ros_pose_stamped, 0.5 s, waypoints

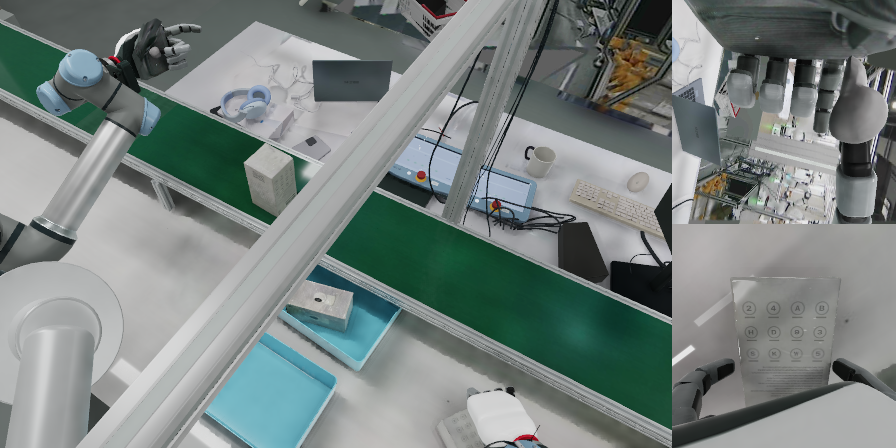R 431 -244 99, -1 0 -100, 55 84 -1, 98, tips -28 60 215, -29 180 214, -33 93 138, -54 91 136, -77 93 132. L 718 821 540, 57 -79 22, 82 53 -21, 106, tips 5 64 206, 3 192 204, 21 107 130, 41 110 127, 63 116 119. Camera 19 -113 1278, 48 33 -82, 56 -83 0
right_pose: {position: {x: 0.4311, y: -0.2441, z: 0.0991}, orientation: {x: -0.285, y: -0.958, z: 0.002, w: 0.005}}
right_gripper: {position: 0.0981}
right_thumb: {thumb_x: -0.0281, thumb_y: 0.0603, thumb_z: 0.2151}
right_index: {index_x: -0.0294, index_y: 0.1799, index_z: 0.2143}
right_middle: {middle_x: -0.0333, middle_y: 0.0930, middle_z: 0.1380}
right_ring: {ring_x: -0.0541, ring_y: 0.0907, ring_z: 0.1363}
right_little: {little_x: -0.0770, little_y: 0.0932, little_z: 0.1319}
left_pose: {position: {x: 0.7183, y: 0.8214, z: 0.5403}, orientation: {x: 0.223, y: 0.583, z: -0.429, w: 0.653}}
left_gripper: {position: 0.1060}
left_thumb: {thumb_x: 0.0052, thumb_y: 0.0637, thumb_z: 0.2061}
left_index: {index_x: 0.0035, index_y: 0.1918, index_z: 0.2038}
left_middle: {middle_x: 0.0207, middle_y: 0.1068, middle_z: 0.1304}
left_ring: {ring_x: 0.0412, ring_y: 0.1097, ring_z: 0.1266}
left_little: {little_x: 0.0628, little_y: 0.1159, little_z: 0.1190}

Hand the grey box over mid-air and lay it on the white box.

right_pose: {position: {x: 0.4323, y: -0.2438, z: 0.1289}, orientation: {x: -0.287, y: -0.958, z: 0.001, w: 0.005}}
right_gripper: {position: 0.1059}
right_thumb: {thumb_x: -0.0281, thumb_y: 0.0605, thumb_z: 0.2151}
right_index: {index_x: -0.0293, index_y: 0.1790, index_z: 0.2145}
left_pose: {position: {x: 0.7183, y: 0.8213, z: 0.5404}, orientation: {x: 0.223, y: 0.583, z: -0.429, w: 0.653}}
left_thumb: {thumb_x: 0.0051, thumb_y: 0.0637, thumb_z: 0.2061}
